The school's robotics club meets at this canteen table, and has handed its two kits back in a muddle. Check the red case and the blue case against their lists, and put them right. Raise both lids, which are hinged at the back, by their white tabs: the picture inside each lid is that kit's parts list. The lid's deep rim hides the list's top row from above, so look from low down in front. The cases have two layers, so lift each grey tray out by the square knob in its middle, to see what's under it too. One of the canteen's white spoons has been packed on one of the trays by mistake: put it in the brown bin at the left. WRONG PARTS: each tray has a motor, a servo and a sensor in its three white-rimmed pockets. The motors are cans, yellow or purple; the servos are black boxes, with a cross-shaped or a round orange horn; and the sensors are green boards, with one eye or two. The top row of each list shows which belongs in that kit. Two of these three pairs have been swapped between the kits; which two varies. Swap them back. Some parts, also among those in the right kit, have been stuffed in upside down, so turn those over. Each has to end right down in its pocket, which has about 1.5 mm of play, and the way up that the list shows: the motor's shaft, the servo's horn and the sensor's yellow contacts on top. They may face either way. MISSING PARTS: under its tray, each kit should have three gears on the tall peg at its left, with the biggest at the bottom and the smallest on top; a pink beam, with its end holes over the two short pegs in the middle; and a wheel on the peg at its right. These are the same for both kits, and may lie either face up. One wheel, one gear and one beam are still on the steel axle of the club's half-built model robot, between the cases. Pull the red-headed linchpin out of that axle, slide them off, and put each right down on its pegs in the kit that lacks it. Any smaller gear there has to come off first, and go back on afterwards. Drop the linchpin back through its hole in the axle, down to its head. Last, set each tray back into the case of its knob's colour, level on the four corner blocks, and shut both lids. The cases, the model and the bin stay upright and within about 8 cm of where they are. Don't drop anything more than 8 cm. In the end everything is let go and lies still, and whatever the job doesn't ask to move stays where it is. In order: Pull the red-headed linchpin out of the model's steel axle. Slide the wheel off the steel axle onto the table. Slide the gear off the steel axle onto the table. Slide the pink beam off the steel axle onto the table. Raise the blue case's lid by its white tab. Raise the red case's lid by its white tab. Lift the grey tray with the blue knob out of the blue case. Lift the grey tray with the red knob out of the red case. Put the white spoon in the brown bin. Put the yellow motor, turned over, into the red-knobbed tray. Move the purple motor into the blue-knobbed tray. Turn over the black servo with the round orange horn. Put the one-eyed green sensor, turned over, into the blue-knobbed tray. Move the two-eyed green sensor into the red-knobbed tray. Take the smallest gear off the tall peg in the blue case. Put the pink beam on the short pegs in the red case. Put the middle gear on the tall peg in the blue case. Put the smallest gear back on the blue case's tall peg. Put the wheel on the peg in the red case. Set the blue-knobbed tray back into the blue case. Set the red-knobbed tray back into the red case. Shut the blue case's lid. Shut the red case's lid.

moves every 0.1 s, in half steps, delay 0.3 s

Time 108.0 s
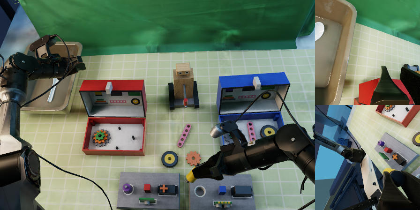C561 R509664294418557494549574546023 L425666378533575557590457505031

R497464501487512514490 L563470467496500474500
R499462502485514513490 L567468462494498473500
R498460504482516516490 L579464456493498471500
R500466500486512511490 L563470462495500476500
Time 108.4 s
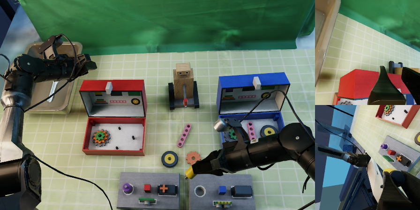C561 R509661296415552497549581533023 L437661373543570557583444507033

R499466502486512511490 L561470462494500475500
R499464502485514513490 L563470456493500473500
R499460506482518516490 L574466448492500470500
R498464504488514512490 L558472458494500475500
